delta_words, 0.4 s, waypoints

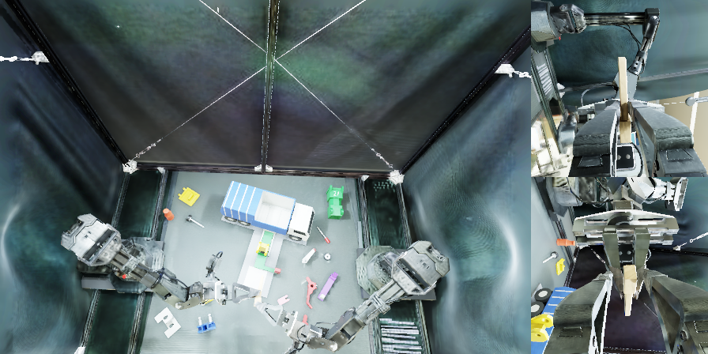R 14 971 70, -92 6 40, -9 -99 -6, 29. L 6 967 104, 99 -10 11, -10 -99 -4, 8. Camera 1257, 3 90 44, 100 -3 0

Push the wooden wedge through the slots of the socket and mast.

R right 0 close 29 L down 1 tipaway 0 close 8
